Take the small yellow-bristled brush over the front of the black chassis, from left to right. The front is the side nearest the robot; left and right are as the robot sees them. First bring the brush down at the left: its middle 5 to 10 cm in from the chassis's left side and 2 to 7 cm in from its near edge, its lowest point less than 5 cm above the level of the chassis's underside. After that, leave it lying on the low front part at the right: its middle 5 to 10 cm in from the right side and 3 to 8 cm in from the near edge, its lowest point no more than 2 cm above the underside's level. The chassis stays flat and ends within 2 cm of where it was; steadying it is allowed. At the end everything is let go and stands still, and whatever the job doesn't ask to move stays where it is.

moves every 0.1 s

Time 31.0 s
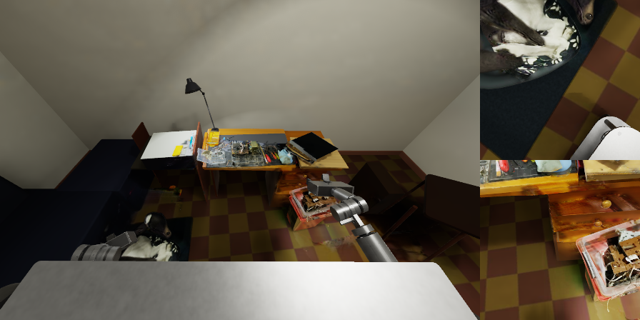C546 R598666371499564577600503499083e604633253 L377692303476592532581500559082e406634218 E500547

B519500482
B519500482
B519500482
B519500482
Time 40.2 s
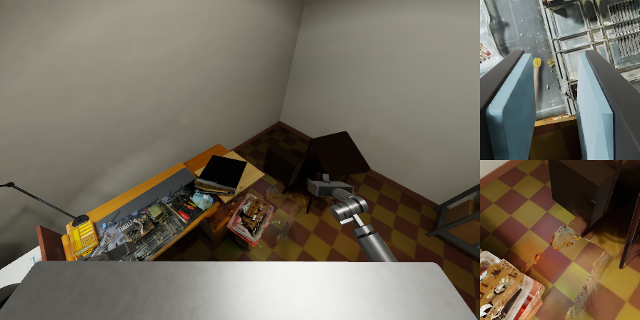C546 R598666371499564577600503499083e604633253 L371710299482592534586498551016e397632213 E500547

L489540493498506500500
L491538497498505500500
L494532499498504499500
L496526500499503499500
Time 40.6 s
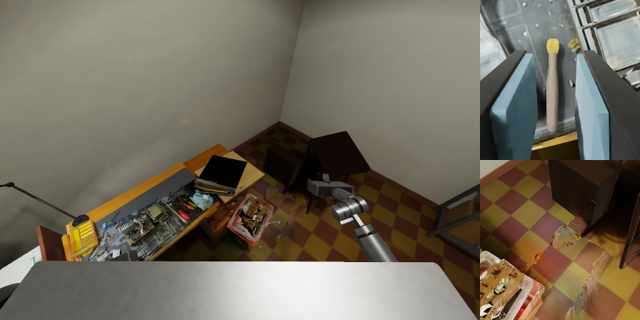C546 R598666371499564577600503499083e604633253 L368726297485594532589499545015e392632216 E500547

L498518501
L499512501
L500505501
hold
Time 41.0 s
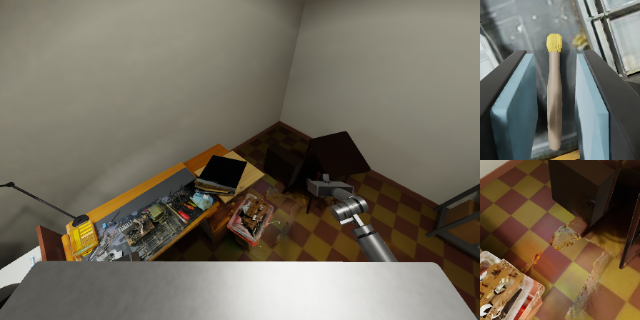C546 R598666371499564577600503499083e604633253 L368730297486594531590499544015e391633218 E500547

hold
hold
L499501501
L499501502
L499501502
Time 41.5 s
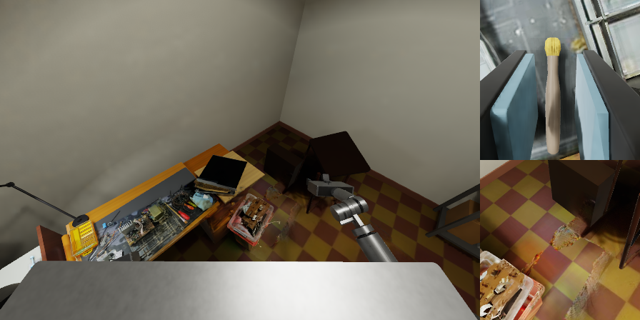C546 R598666371499564577600503499083e604633253 L368730297486594532590499544015e391633219 E500547

hold
L500501501
L499502501500500501500
L499502502
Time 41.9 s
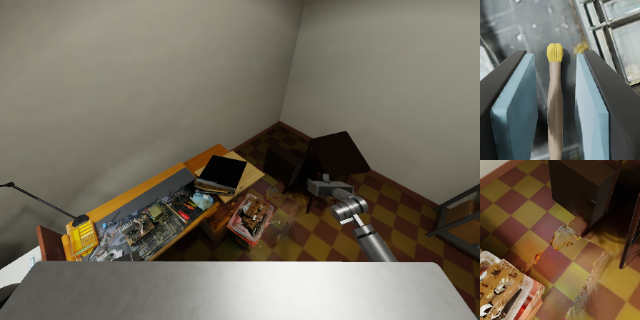C546 R598666371499564577600503499083e604633253 L367731298485594532590500544015e391633220 E500547

L499501502
L500501501
L500502501
hold
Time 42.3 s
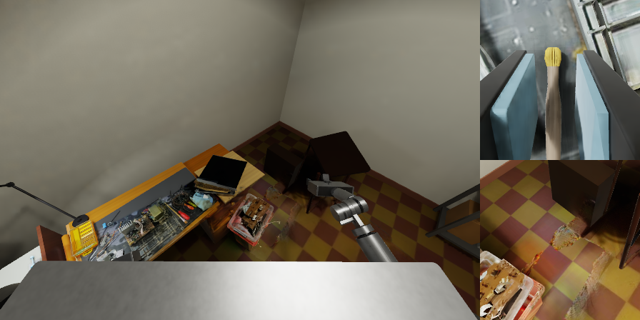C546 R598666371499564577600503499083e604633253 L367732299485594532590500544015e391633221 E500547

L499501501
L499502501
hold
L500502500
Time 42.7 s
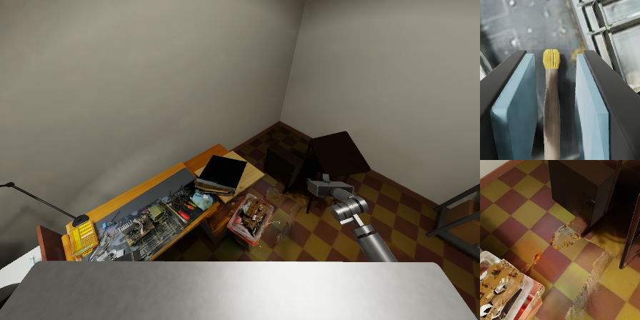C546 R598666371499564577600503499083e604633253 L367732299485594532590500544015e391633221 E500547

L500502500
L500501501
L500501501
L500502501
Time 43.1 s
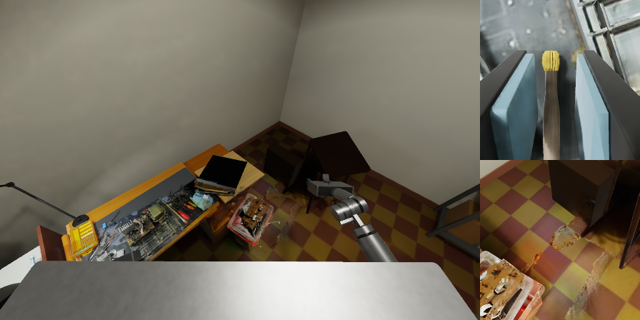C546 R598666371499564577600503499083e604633253 L367733299485594532590500544015e391633222 E500547

hold
L500501500
L499502500
L499502501
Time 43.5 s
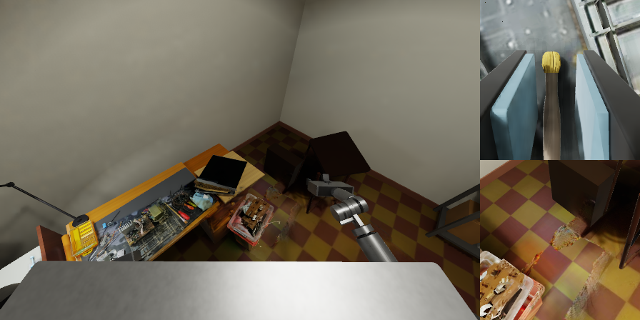C546 R598666371499564577600503499083e604633253 L367734299485594532590500544015e391634222 E500547

L500502501
L500502501
hold
L499501500
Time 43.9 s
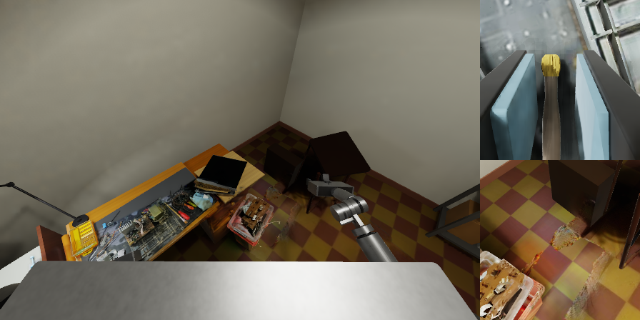C546 R598666371499564577600503499083e604633253 L367735300485594532590500544015e391634223 E500547

L499502501
hold
hold
hold
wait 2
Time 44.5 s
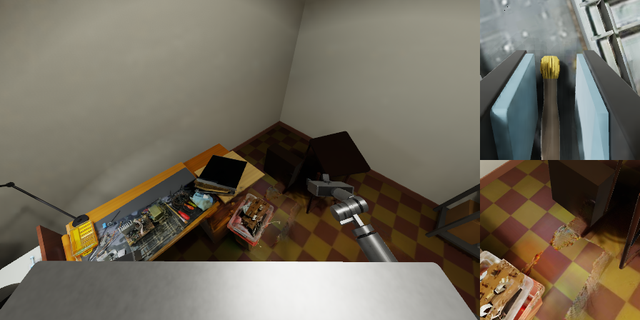C546 R598666371499564577600503499083e604633253 L367735300485594532590499544015e391634224 E500547

L500500500499500500485
L500500500499500500485
L500500500500500500495
L500500500500500500495
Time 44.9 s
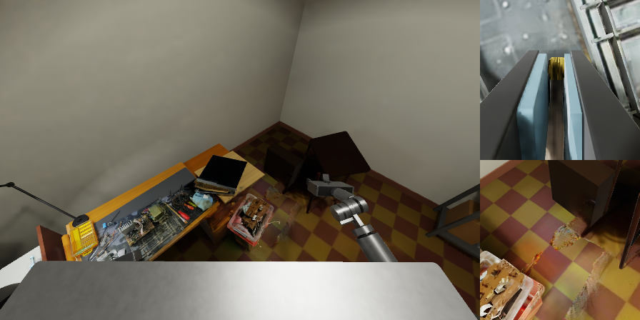C546 R598666371499564577600503499083e604633253 L366735300485594531590500544006e391634224 E500547

L500500500500500500495
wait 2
L501490501
L501479502
L508469509
L514462515
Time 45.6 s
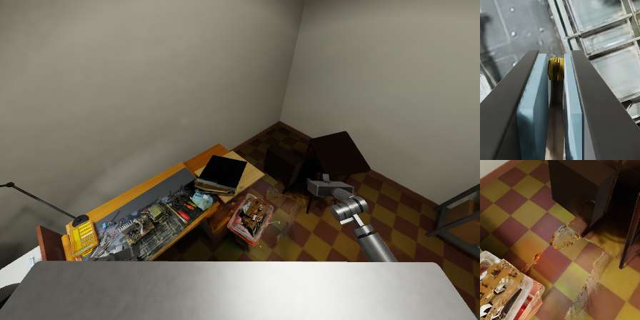C546 R598666371499564577600503499083e604633253 L368724303484594531590500545006e392634223 E500547

L523475526500498500495
L531489535500496500495
L528505531501496499495
L522518524501497499495
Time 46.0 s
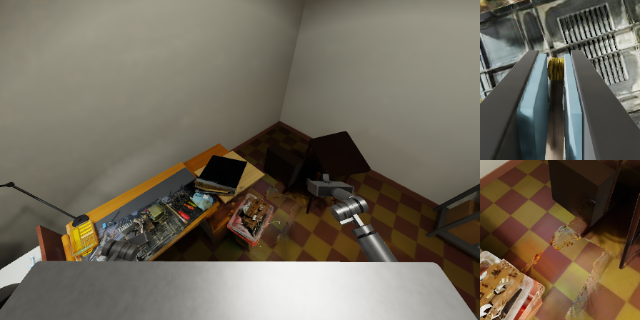C546 R598666371499564577600503499083e604633253 L380723315483594530587500549006e400636232 E500547

L514519515
L508518508500498500495
L503510503
L501502500
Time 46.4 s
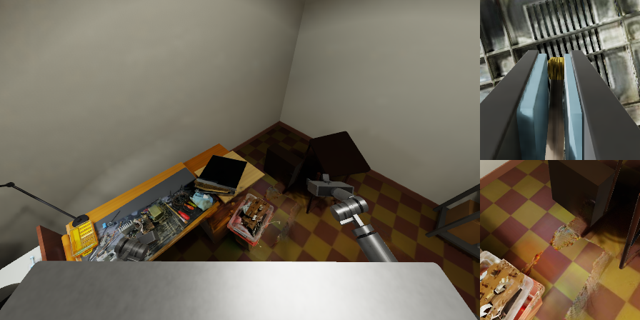C546 R598666371499564577600503499083e604633253 L383729317483594529586500551006e403636237 E500547

hold
hold
L506500507
L512501513
L518501521
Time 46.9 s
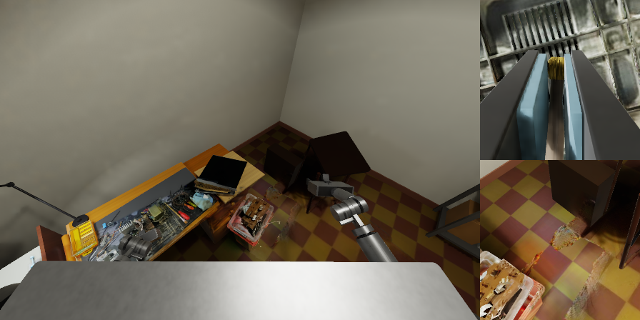C546 R598666371499564577600503499083e604633253 L385729320482594529586500551006e404636240 E500547

L522502526
L522501526
L521501524e502496524
L518501521e499496522
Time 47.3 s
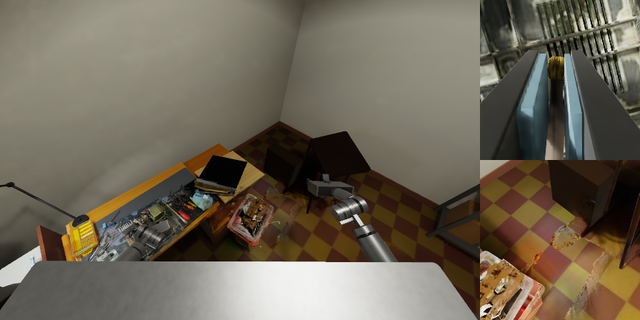C546 R598666371499564577600503499083e604633253 L396730331483594529586500551006e408635252 E500547

L514502518
L511503514
L509504511
L506505506
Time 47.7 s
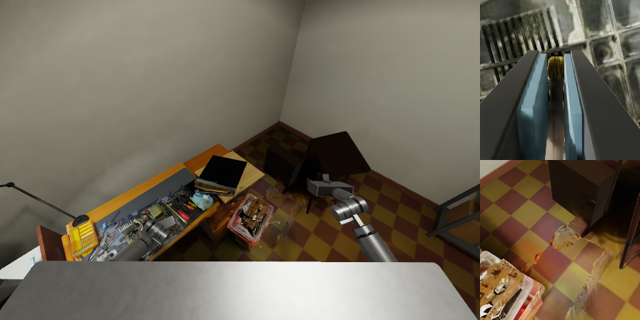C546 R598666371499564577600503499083e604633253 L399732337482594529586500551006e409633259 E500547

L503504503
L501502501e493500502
Le493500500
hold
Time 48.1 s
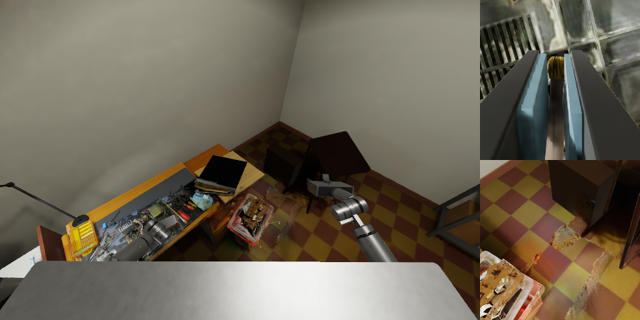C546 R598666371499564577600503499083e604633253 L400732338483594530586500550006e408632261 E500547

hold
hold
L500500500500501500519
L500500500500501500519
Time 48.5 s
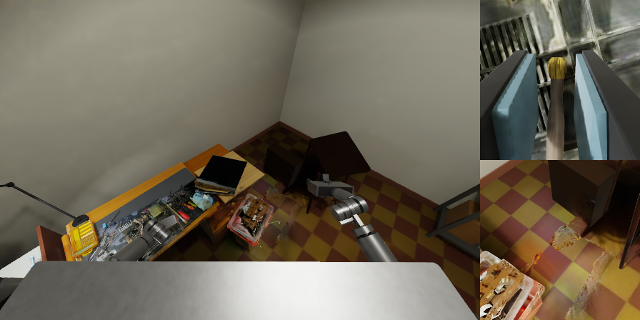C546 R598666371499564577600503499083e604633253 L400732338483594530587500550019e408632261 E500547

L500500500500500500509
hold
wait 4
L500492500
L500484499
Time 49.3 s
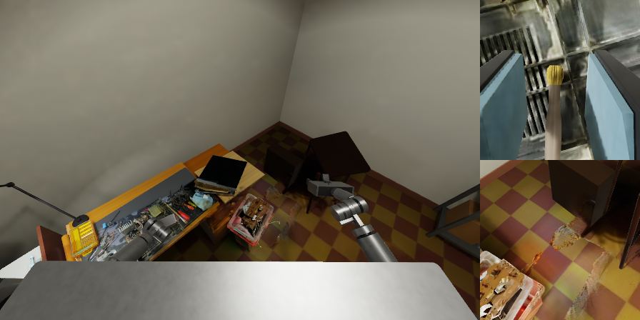C546 R598666371499564577600503499083e604633253 L400729339483594531587500550024e408633259 E500547

L502474496
L503465493
L505461487e496506475
L507460483e495505474
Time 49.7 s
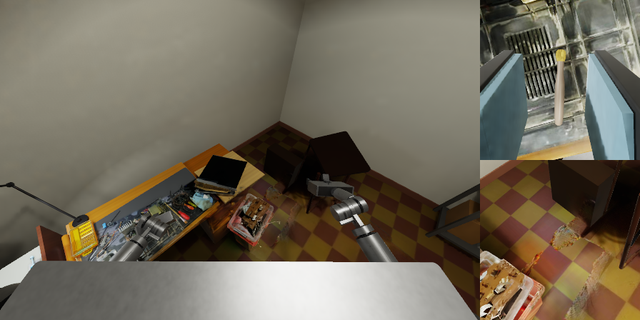C546 R598666371499564577600503499083e604633253 L401714335482594530586500550024e408635250 E500547

L507469484
L506477485
L503488492
L502498498e495500498
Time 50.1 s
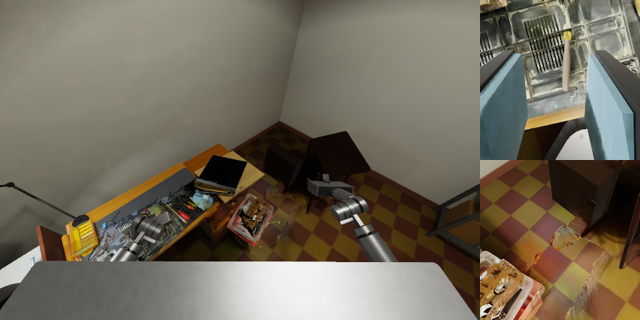C546 R598666371499564577600503499083e604633253 L403706330483594531586499550024e408636244 E500547

Le495500500
hold
hold
hold
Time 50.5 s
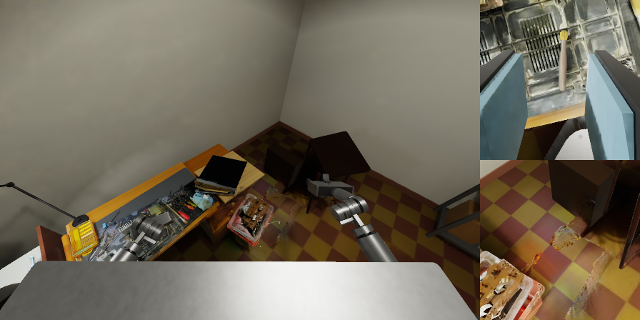C546 R598666371499564577600503499083e604633253 L403706330483594531587500550024e408636244 E500547

hold
hold
hold
hold
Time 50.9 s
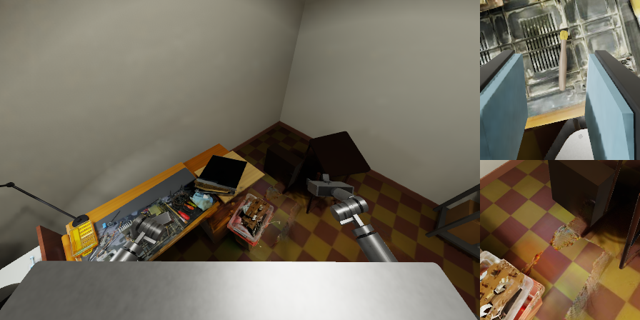C546 R598666371499564577600503499083e604633253 L403706330483594531587500550024e408636244 E500547

hold
hold
hold
hold
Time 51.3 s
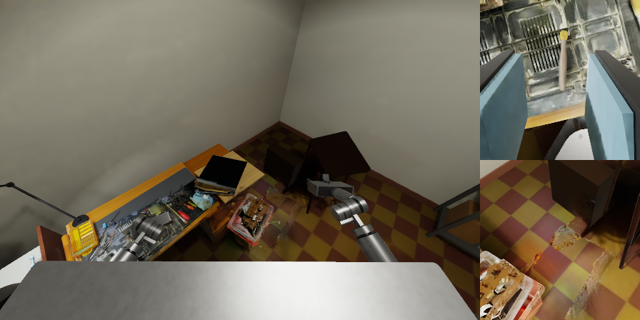C546 R598666371499564577600503499083e604633253 L403706330483594531587500550024e408636244 E500547

hold
hold
hold
hold
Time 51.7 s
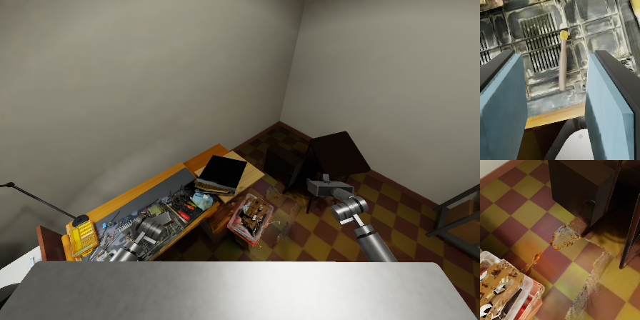C546 R598666371499564577600503499083e604633253 L403706330483594531587500550024e408636244 E500547

done
